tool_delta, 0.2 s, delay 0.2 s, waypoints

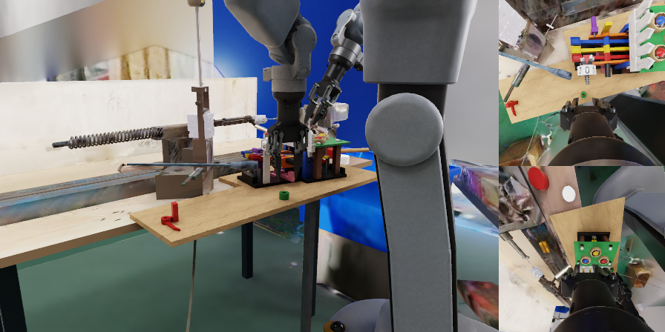R 175 143 1101, -46 86 -23, 47 2 -88, 38. L 86 238 851, 0 100 1, 92 -1 40, 43. Camera 307, 0 25 97, 100 0 0

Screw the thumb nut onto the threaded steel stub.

R500500500500500500500 L502497500501499500499
